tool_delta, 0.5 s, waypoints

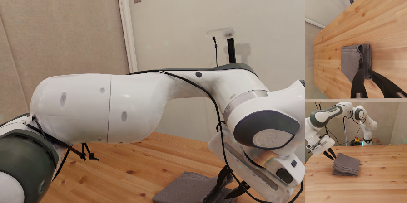R 144 405 501, -39 84 38, 60 55 -58, 26. Camera 500, -3 27 96, 99 12 0

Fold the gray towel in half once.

R500493436475501499524
